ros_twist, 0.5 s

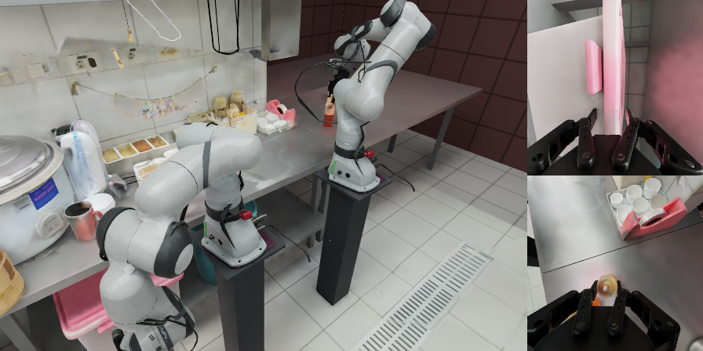R 405 -649 651, 11 32 -94, 94 -35 -1, 41. L 144 638 251, 99 1 -14, 14 1 99, 62. Camera -692 685 1264, 66 -51 -55, -62 -79 0

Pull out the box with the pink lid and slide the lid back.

right_twist: {linear: {x: 0.000, y: 0.000, z: 0.097}, angular: {x: 0.00, y: -0.01, z: 0.00}}
right_gripper: {position: 0.001}
left_twist: {linear: {x: 0.002, y: 0.003, z: 0.000}, angular: {x: 0.01, y: 0.00, z: 0.00}}
left_gripper: {position: 0.000}
